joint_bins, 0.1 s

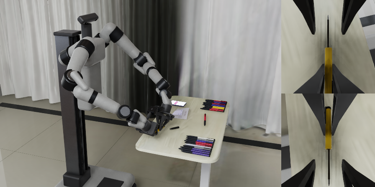R joints -29 62 -48 -94 27 -1 -47, 449 -174 37, 17 72 -68, 97 -23 0, 40. L joints -44 10 -59 -72 0 21 -59, 464 -111 32, -14 -54 -83, -97 23 1, 11. Camera 936 -1643 817, -33 88 -34, 94 35 0

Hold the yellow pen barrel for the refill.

128 128 128 128 128 128 128 114 128 128 128 128 128 128 128 0
